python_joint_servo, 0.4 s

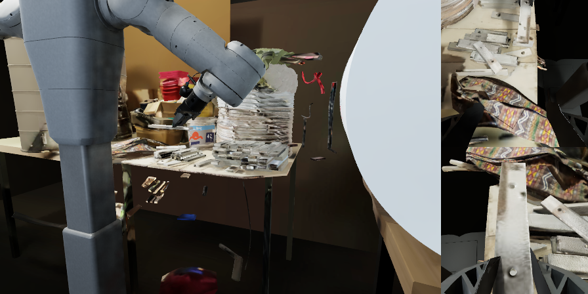R joints -95 -35 81 -122 10 29 67, 299 -98 152, 8 71 -70, 99 -11 1, 29. L joints -58 -9 52 -108 -46 20 -78, 336 221 328, 0 -58 -81, -100 1 -1, 59. Camera -545 -608 248, 92 36 -18, 36 -93 0
right.servo_j([-1.662, -0.618, 1.419, -2.135, 0.182, 0.510, 1.177])
right.gripper.move(0.029)
left.servo_j([-1.011, -0.150, 0.914, -1.888, -0.807, 0.351, -1.362])
left.gripper.move(0.059)

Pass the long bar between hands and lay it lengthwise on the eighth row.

right.servo_j([-1.543, -0.504, 1.242, -2.133, 0.307, 0.470, 1.050])
right.gripper.move(0.000)
left.gripper.move(0.060)
